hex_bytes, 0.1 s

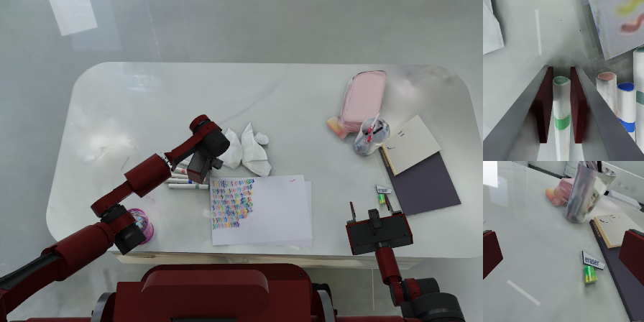R 373 1217 437, -2 36 93, 95 -28 13, 92. L -105 1307 585, 0 100 0, -35 0 -94, 12. Camera 1319, 0 90 43, 100 0 0

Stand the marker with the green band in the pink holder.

8008008008008008000117EC82074780A83E7FFFFF
